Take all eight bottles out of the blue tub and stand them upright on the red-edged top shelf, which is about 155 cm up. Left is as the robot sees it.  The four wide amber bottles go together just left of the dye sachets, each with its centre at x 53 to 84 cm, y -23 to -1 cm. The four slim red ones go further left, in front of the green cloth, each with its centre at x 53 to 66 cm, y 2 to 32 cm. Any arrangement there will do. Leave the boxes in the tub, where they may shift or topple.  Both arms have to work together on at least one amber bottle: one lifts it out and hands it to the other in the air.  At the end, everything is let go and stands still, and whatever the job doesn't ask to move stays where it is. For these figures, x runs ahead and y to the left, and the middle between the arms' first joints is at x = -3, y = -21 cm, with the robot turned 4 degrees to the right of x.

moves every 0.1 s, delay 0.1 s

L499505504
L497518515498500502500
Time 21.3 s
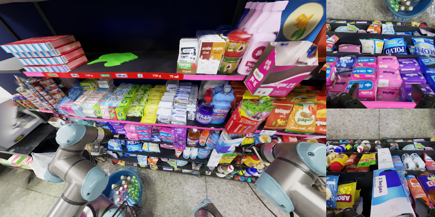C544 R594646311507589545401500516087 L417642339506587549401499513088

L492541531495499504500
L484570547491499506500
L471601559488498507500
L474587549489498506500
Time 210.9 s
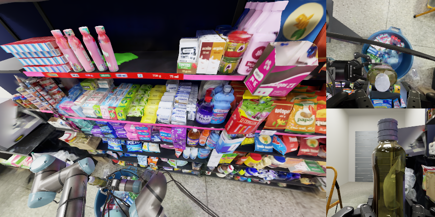C544 R353739295400501509509500600053 L353695292500600500400500508056

R502493500 L500493498
R501496500 L500497499
R501498500
hold
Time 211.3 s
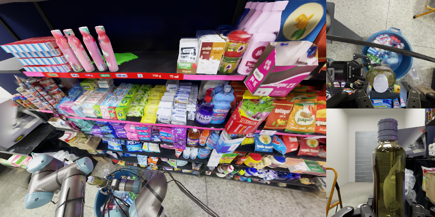C544 R354738295400501509509500600053 L353693291500600500400500508056

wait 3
R498496504
R494483515500503500490
R488463531500507500490
R483437552500512500490
R480408572500517500490
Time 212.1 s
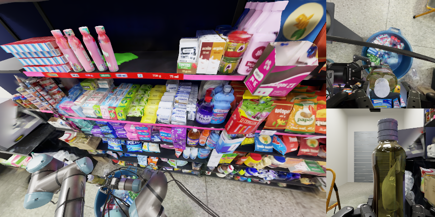C544 R352733299401501512512500599052 L353693291500600500400500508056

R484421561500514500490
R485399573500518500490
R491376582500521500490
R494396567500518500490
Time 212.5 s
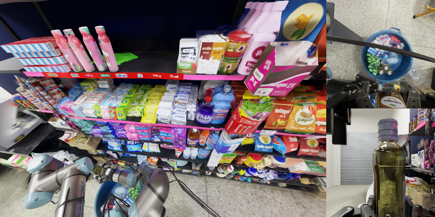C544 R348710316403501525525500597052 L353693291500600500400500508056

R502369577500522500490
R504400556500517500490
R514371566500521500490
R513400549500516500490
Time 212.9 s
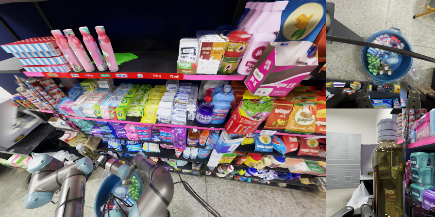C544 R348682333409501541541500591052 L353693291500600500400500508056

R527367558500521500490
R524396543500517500490
R541362549500522500490
R534393536500517500490
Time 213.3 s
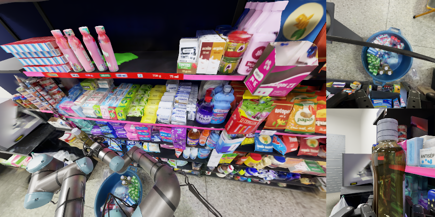C544 R353654345416501555555500584052 L353693291500600500400500508056

R553361539500522500490
R544392528501517500490
R565362527501522500490
R553394519501517500490
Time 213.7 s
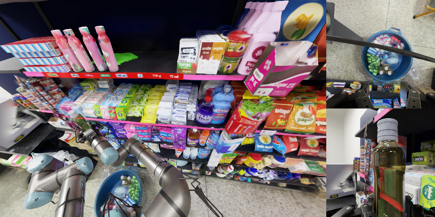C544 R364625354426501567567500574052 L353693291500600500400500508056

R576367516500522500490
R561398510500517500490
R583375504500521500490
R566405501500516500490
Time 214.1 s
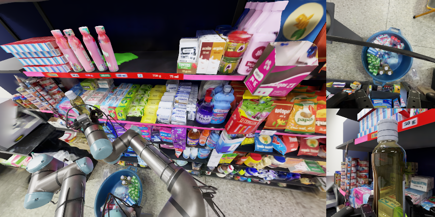C544 R380596357438501578578500562052 L353693291500600500400500508056

R587386494500520500490
R568414493500515500490
R587399486500518500490
R567424488500514500490
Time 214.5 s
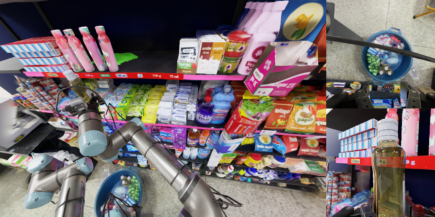C544 R398572356450501587587500550052 L353693291500600500400500508056

R583413481500516500490
R592409475500517500490
R575428478500514500490
R577430475500514500490
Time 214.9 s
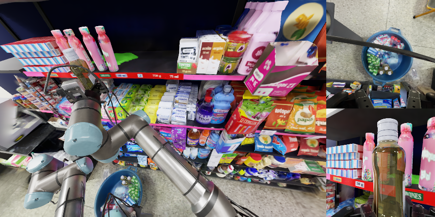C544 R418551352462501593593500538052 L353693291500600500400500508056

R569441476500512500490
R556453480500510500490
R540467486500507500490
R524481491500504500490
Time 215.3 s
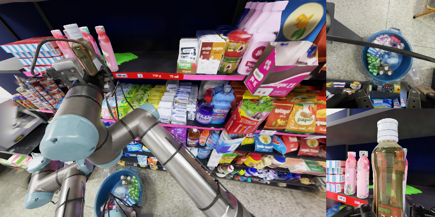C544 R433538346471501596596500529052 L353693291500600500400500508056

R513490496
R506495498
R503498499
hold
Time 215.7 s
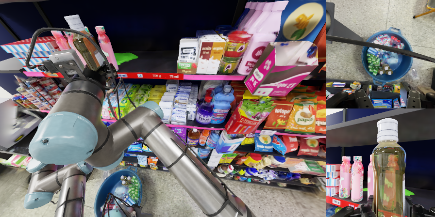C544 R436535345472501596596500528052 L353693291500600500400500508056

hold
hold
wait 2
R509502529500504500490
R537508592500512500490
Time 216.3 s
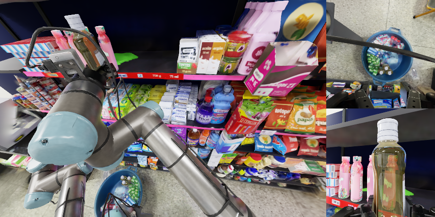C544 R437535345473500596596500527052 L353693291500600500400500508056

R572516652500520500490
R566516639500518500490
R554514606500514500490
R553514590500511500490
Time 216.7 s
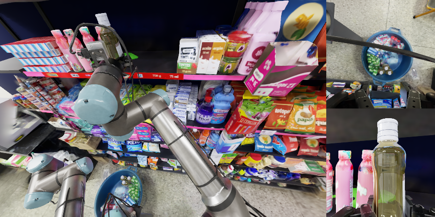C544 R451537375487500599599500513052 L353693291500600500400500508056

R536511559500507500490
R525508541500505500490
R515506525
R507504513
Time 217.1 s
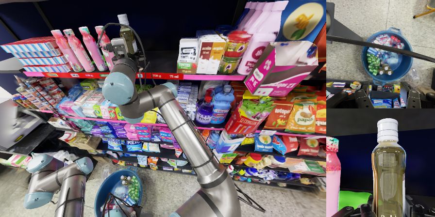C544 R459539388492500600600500508052 L353693291500600500400500508056

R502503507
R500503504
R499502503
R499502501
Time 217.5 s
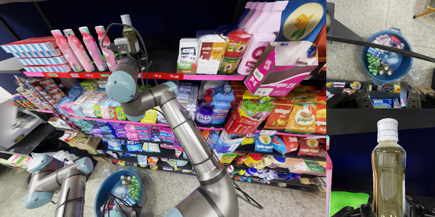C544 R460540390493500600600500507052 L353693291500600500400500508056

hold
hold
hold
L499502501
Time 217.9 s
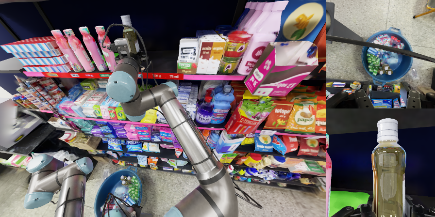C544 R460540390493500600600500507052 L353693291500600500400500508056

L497507506498499499500
R500498498 L493517513495498499500
R500498498 L488529522492496498500
R500497498 L484543530489494497500
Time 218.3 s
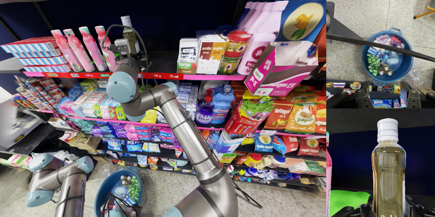C544 R460540390493500600600500507052 L352696293501600498400501507056

R501498499 L481557536485493497500
L480572540483491496500
L481586541480491497500
L483599540478490497500
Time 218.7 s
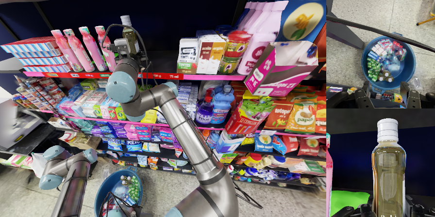C544 R460540390493500600600500507052 L348707301504599487400504502056

L486610535477490498500
L489618529476490499500
L494623521477490499500
L498623512477491500500
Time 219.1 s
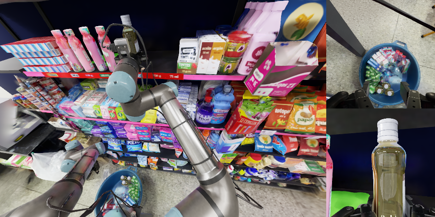C544 R460540390493500600600500507052 L344736311508594467401506491056

L502619504478492501500
L505610497480493501500
L506597492483495502500
L507580490486496502500
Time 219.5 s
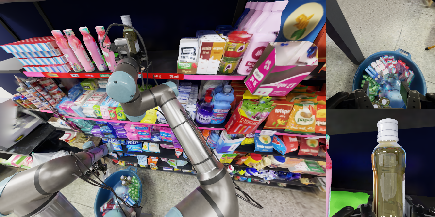C544 R460540390493500600600500507052 L345764312510587452401503484056

L506559490490497501500
L504539493493498501500
L502522495496499501500
L501512497
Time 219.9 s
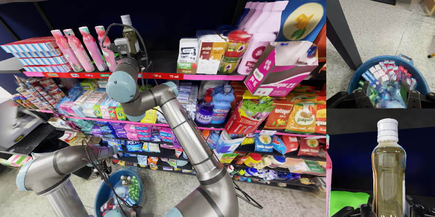C544 R460540390493500600600500507052 L346777310511583445402500482056

L500506498
L500503499
hold
hold
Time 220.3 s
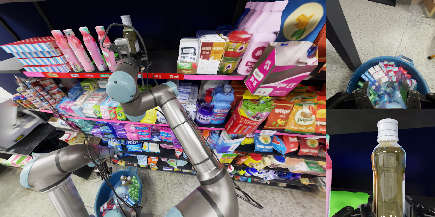C544 R460540390493500600600500507052 L346779310510583444402500481056

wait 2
L499504503
L495517513503501499500
L489538528506501499500
L482564545511502499500
L475591558515503499500
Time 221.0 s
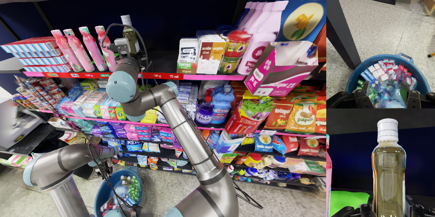C544 R460540390493500600600500507052 L344784314510584447402500482056

L470616567519504500500
L476596554516504500500
L475611554518505500500
L476625551520506501500
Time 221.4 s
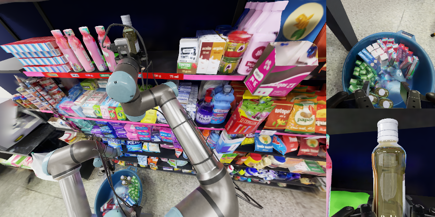C544 R460540390493500600600500507052 L338809328509591458401503486056

L481602539516504501500
L482618537518505501500
L484628530519506502500
L488603522516505501500
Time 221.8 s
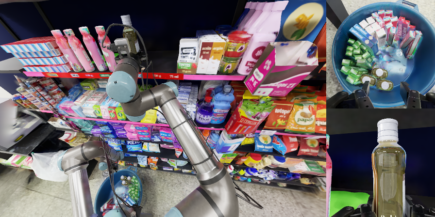C544 R460540390493500600600500507052 L333837339506596472401504490056

L491612516517506502500
L494614507518506503500
L498616500518507503500
L501610494518507504500
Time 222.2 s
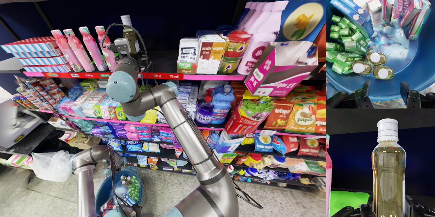C544 R460540390493500600600500507052 L331864342503599486400503496056

L503593490515506503500
L504569490512505503500
L503545492508503502500
L502525495504502501500
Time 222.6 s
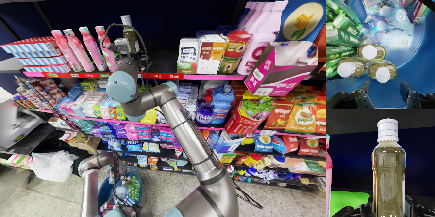C544 R460540390493500600600500507052 L332886340500600498400500501056

L501513497
L500506499
L500502499
L499501500
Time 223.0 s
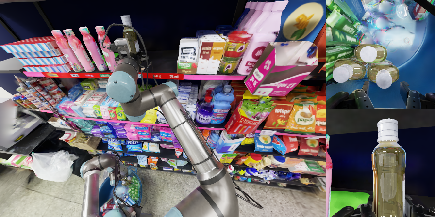C544 R460540390493500600600500507052 L332889339500600499400500502056

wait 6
R499501502 L500504500
R499502505 L500509500
R499503507 L500514500
R499503508 L500517500
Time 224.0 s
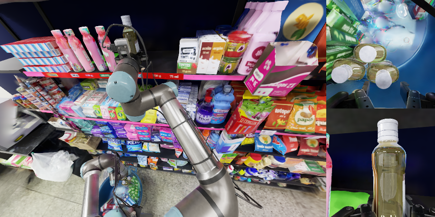C544 R460540391493500600600500507052 L332890340500600500400500502056

R500503509 L500519500
R500503510 L500519500
R500503510 L500520499
R500503510 L500520499
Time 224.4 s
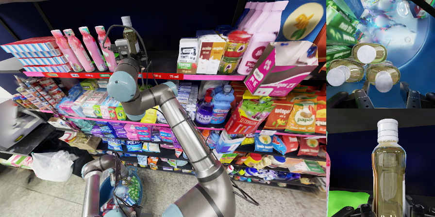C544 R459541393493500600600500507052 L332895340500600500400500502056

R500503510 L500520499
R500504510 L500520500
R500504510 L500520500
R500504510 L500520500
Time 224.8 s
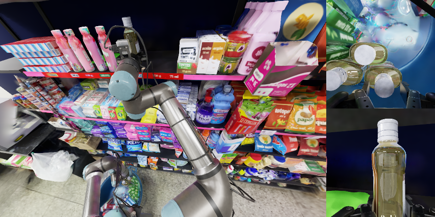C544 R459542395493500600600500507052 L332899340500600500400500502056

R500504510 L500516500500500500460
R501503510 L500512499500500500460
R501503510 L500507499500500500460
R501503510 L500504499
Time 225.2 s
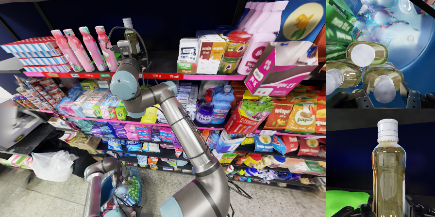C544 R459543397493500600600500507052 L332903340500600500400500502046

R500504510 L500502499500500500460
R500504510 L500502499500500500465
R500504510 L500497499500500500465
R500504510 L500492499500500500465
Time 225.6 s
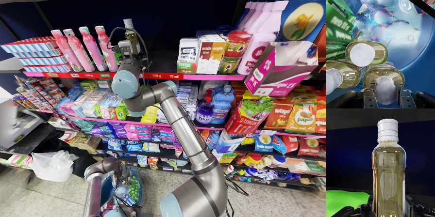C544 R459543399493500600600500507052 L332903340500600500400500502035

R500504508 L501487498
R500505505 L500482500
R501505503 L499479502
R501505502 L499478502
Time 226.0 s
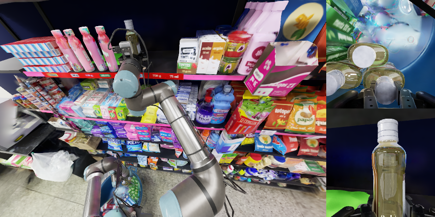C544 R459544401493500600600500507052 L332900339500600499400500502035

R501504501 L499478502
L499478502
R501501500499500500516 L499478502
R501501499499500500515 L499478502
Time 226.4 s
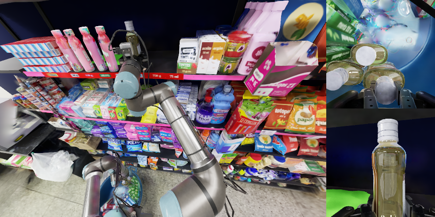C544 R459545401493500600600500507052 L332895339500600499400500502035

R501501500499500500515 L499478502
R501501500500500500515 L499478502
R501500498500500500515 L499478502
R501499495 L499478502
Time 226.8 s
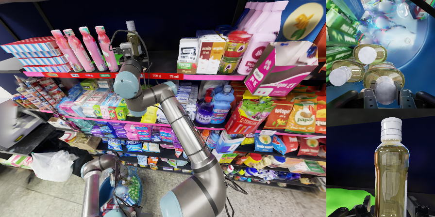C544 R459546401493501600600500507067 L332891339500600499400500502035

R501497492 L499478502
R501497491 L499478502
R500497490 L499478502
R500497490 L499478502
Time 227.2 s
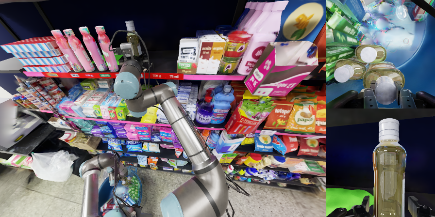C544 R459546400493501600600500507067 L332886339500600499400500502035

R500498490 L499478502
R500498490 L499478502
R500498489 L499478502
R500497489 L499478502
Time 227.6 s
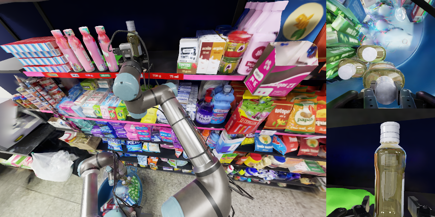C544 R459545398493501600600500507067 L332881339500600499400500502035

R500497489 L499478501
R500497489 L499478501
R500497490 L499478501
R500498490 L499478502
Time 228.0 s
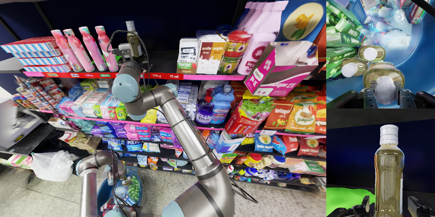C544 R459545395493501600600500507067 L332876339500600499400500502035

R500498490 L499478502
R500498490 L499478502
R500497489 L500478502
R501497489 L500478502
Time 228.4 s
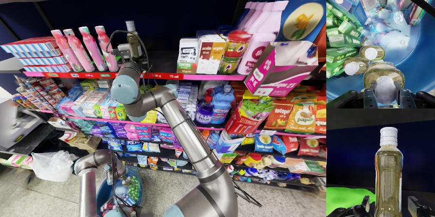C544 R460545393493501600600500507067 L332872339500600499400500502035

R501497489 L500478502
R501497490 L499478502
R500498492 L499483502
R500498492 L499484502
